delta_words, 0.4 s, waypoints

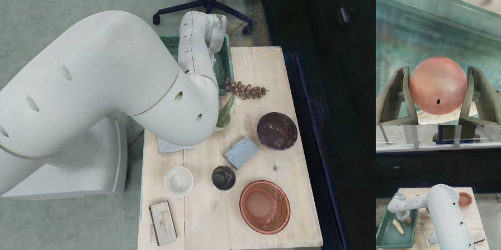R 43 718 449, 0 100 0, -95 0 -31, 78. Camera 749, 0 95 33, 100 0 0

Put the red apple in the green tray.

R down 1 tipaway 0 open 22
